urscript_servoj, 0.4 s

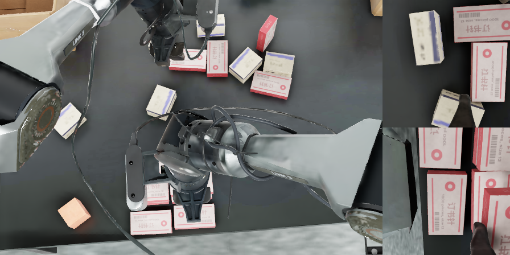R joints 63 115 -69 0 48 -29, 158 25 71, -1 1 -100, 100 4 -1, 38. L joints -26 129 -99 -12 56 74, 402 37 92, 5 -21 -98, -99 10 -8, 56. Camera -3 -1 853, 31 3 -95, -3 -100 -4
servoj([1.1073, 2.0008, -1.1992, -0.0075, 0.8343, -0.5038]) # right
rq_move(158) # right
servoj([-0.4572, 2.2440, -1.7230, -0.2165, 0.9744, 1.2996]) # left
rq_move(111) # left

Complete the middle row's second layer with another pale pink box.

servoj([1.1138, 2.0142, -1.1883, -0.0158, 0.8053, -0.4993]) # right
rq_move(175) # right
servoj([-0.4577, 2.2386, -1.7387, -0.2071, 0.9823, 1.2920]) # left
